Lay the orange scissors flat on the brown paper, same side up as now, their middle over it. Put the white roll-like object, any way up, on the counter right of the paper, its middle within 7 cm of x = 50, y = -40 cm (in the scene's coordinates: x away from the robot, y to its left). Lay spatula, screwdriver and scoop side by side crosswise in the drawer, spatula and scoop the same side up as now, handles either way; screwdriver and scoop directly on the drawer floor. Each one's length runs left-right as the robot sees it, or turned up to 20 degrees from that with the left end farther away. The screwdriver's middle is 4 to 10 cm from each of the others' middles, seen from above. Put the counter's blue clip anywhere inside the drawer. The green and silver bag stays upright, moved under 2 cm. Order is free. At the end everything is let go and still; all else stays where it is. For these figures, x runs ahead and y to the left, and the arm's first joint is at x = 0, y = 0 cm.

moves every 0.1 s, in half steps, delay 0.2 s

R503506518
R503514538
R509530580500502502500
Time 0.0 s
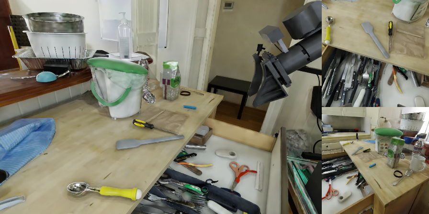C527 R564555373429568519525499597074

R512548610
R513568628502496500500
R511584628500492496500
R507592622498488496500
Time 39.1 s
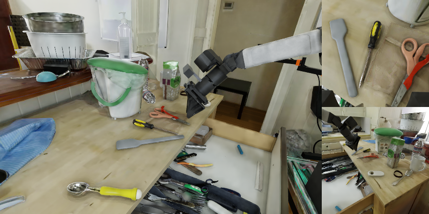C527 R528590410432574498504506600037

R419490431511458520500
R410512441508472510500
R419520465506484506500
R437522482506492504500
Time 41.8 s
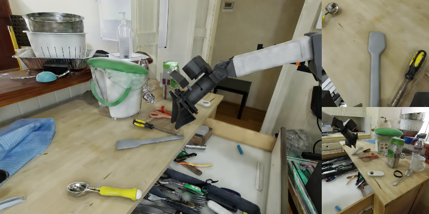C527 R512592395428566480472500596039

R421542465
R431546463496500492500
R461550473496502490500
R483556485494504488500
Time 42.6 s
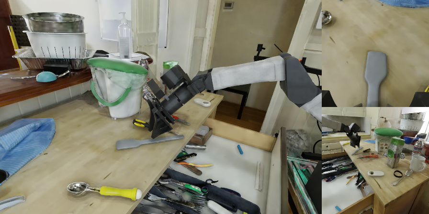C527 R493600390426564479470496595039

R508528496496504494500
R508530496496502494500
R510530496496502494500
R510530496496502492500
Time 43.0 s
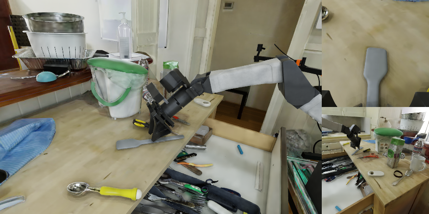C527 R493602390427565480471497596039

R512532496496502492500
R512532494496502492500
R512532494496502492500
R512530496496502492500
R510526496496502492500
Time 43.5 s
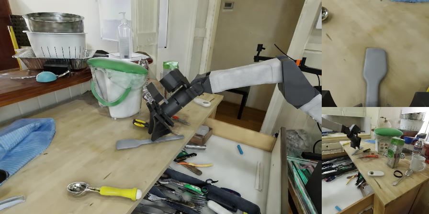C527 R493602390426565480471497596039

R506516496
R506506498
R504502498
R504502498
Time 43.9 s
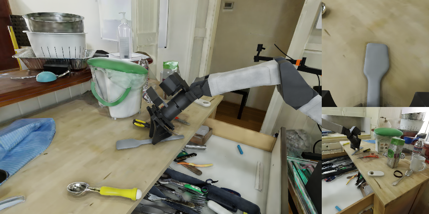C527 R494606390428566479472499596039

R504502498
R504502498
R504502498
R504502498
R504500498
R504502498
R504502498
R504502498
R504502498500500498461
R504502498500500498461
R506480504502500500475
R508460510502500500482
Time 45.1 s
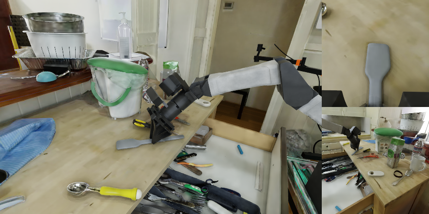C527 R494606389428566478471500596022

R518412511502500500482
R527364515502502500482
R548342512502512502490
R563322514504522510490
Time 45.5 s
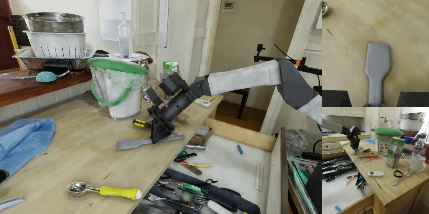C527 R495605388430568478471502596019

R593338514507542518490
R609368518509560522490
R613402524511574526490
R597418530513582532490
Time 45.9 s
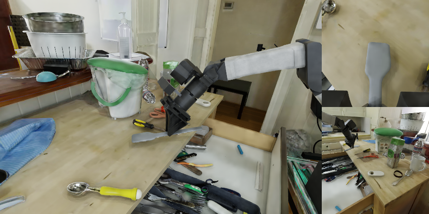C527 R512594386436575484482505598019

R587420533515584535490
R585414533515586537490
R583410527518586539490
R585414525518586539490
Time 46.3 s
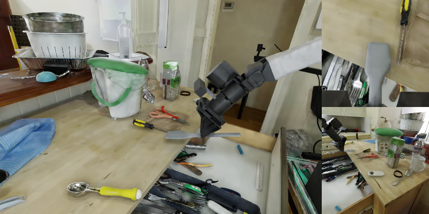C527 R540595386440579511520501598019

R585430527515586537490
R585448533513586534490
R576472543513588532490
R568488547511588528490
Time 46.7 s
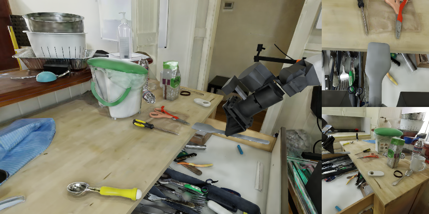C527 R561592385448575540556495583019

R552512556511586526490
R540526565511586524490
R523550577511586522490
R509572588509586520490
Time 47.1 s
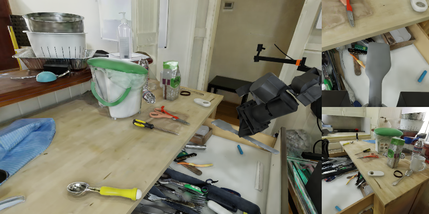C527 R575597390467572561584493554019

R492586602511586522490
R466582613515586529490
R439574622521584535490
R427572627526584539490
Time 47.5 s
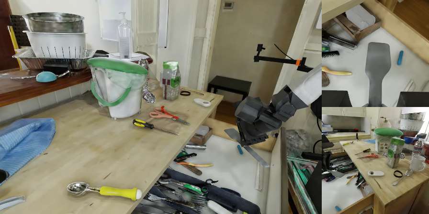C527 R585616399501572569597483516019

R434576617523576535490
R452584600519568527490
R471574567515548521490
R480564543513530518490
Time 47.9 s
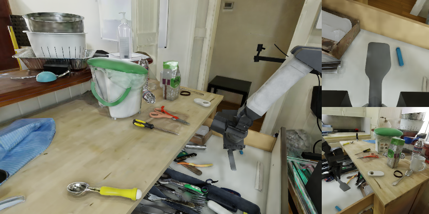C527 R578634414524568569597490476019

R483538527511516514490
R471520529511510516490
R459498534511506518490
R453486536513504520490
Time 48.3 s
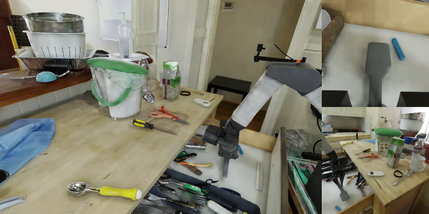C527 R581647416534567566592490462019

R453482536513504520490
R457482536513504520490
R457482534511504520490
R457484534511504520490
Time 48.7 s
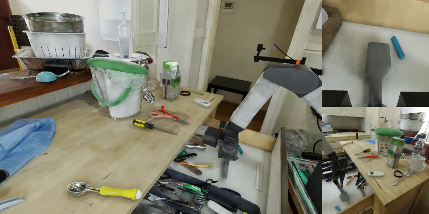C527 R581649417535567566592490462019

R461484531511504518490
R473488523509502514490
R486492513504502508490
R496496504
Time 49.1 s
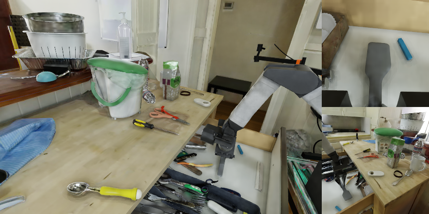C527 R577647420532566568592497460019

R500496500
R500496500
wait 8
R500512498
R500528498
R500536498
R498542498
R502544496
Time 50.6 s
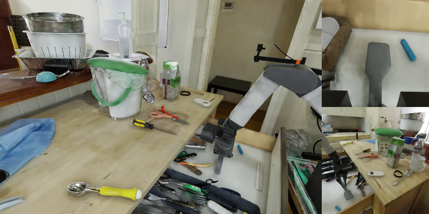C527 R575647421530566569591500460019

R504540494
R506534494498500498514
R504528496498500498514
R504528496498500498514
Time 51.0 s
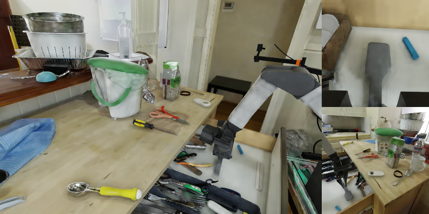C527 R575650421530566569591500460019

R504528496
R506528494
R508526494
R506516494
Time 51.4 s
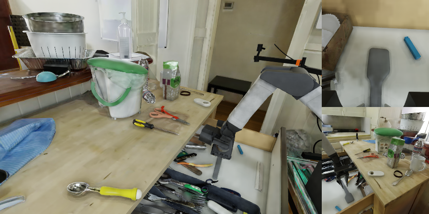C527 R574650421530566569591501460032

R500486494
R494460494
R487418482502494502500
R481376471502488502500
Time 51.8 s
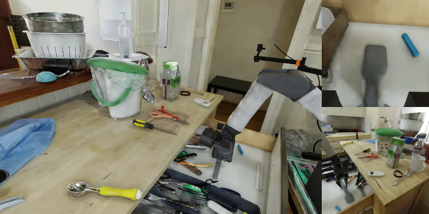C527 R576653421531566568591499459032

R460358439504468504500
R436364406506448504500
R429390379508432498500
R427410371510424496500
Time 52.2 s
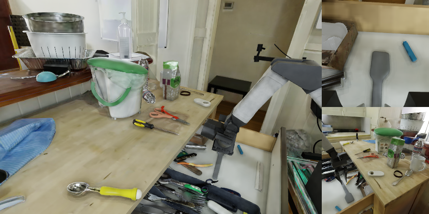C527 R572639417524565572594504465032

R425412379512422500500
R420404387514422503500
R412396389514422507500
R408396385512420510500
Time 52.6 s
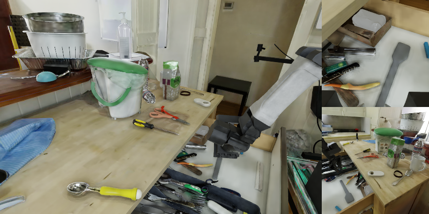C527 R560627397495563578600504503032

R411400379512418508500
R417406373510416504500
R419410371510414504500
R419410367512414504500
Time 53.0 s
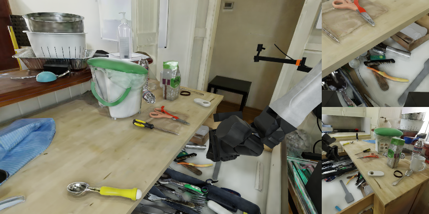C527 R546613380463556574591507540032

R419406365512412504500
R415398363512412506500
R407386359512410510506
R405378358511408514506
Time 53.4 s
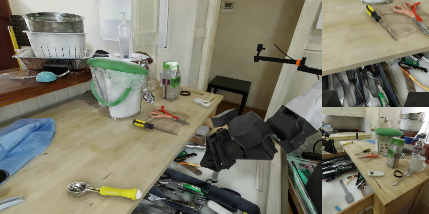C527 R534604361437553557569504572032

R407382359511410514505
R411390361512412512500
R406432390510428506500
R403486416510444496500
